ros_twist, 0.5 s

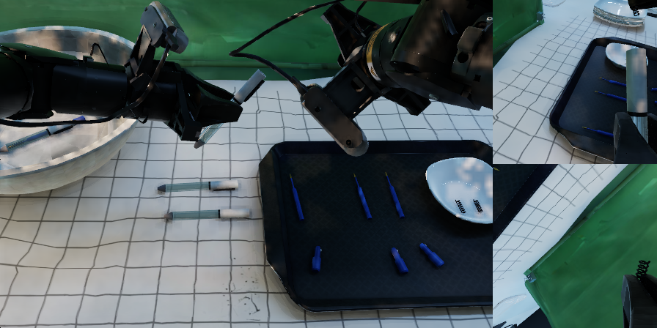R 433 -98 238, 81 -3 -59, 42 72 55, 5. L 405 58 192, 30 -88 -37, -93 -36 10, 13. Camera 9 48 518, 67 -3 -74, -1 -100 3

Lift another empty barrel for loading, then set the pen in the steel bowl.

right_twist: {linear: {x: 0.010, y: 0.103, z: 0.082}, angular: {x: -0.12, y: -0.39, z: 0.23}}
right_gripper: {position: 0.000}
left_twist: {linear: {x: 0.005, y: -0.002, z: 0.006}, angular: {x: -0.04, y: 0.00, z: 0.03}}
left_gripper: {position: 0.000}
